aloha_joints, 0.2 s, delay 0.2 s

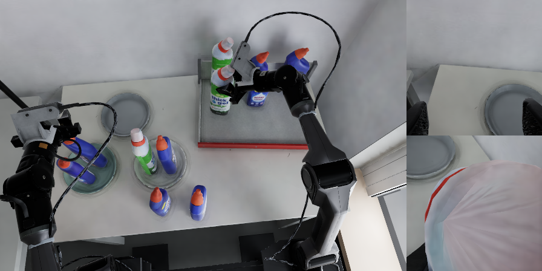R joints 7 119 -107 49 59 -73, 495 -87 229, 35 69 -63, 90 -44 1, 47. L joints 15 63 -65 -19 31 16, 355 353 346, 87 14 -47, 16 -99 0, 65. Camera 18 12 974, 39 -3 -92, -8 -100 0
[0.268, 1.108, -1.135, -0.332, 0.549, 0.275, 0.69, 0.114, 2.075, -1.876, 0.858, 1.028, -1.273, 0.50]

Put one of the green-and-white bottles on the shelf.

[0.268, 1.108, -1.135, -0.332, 0.549, 0.275, 0.71, 0.111, 2.064, -1.820, 0.898, 1.019, -1.326, 0.32]
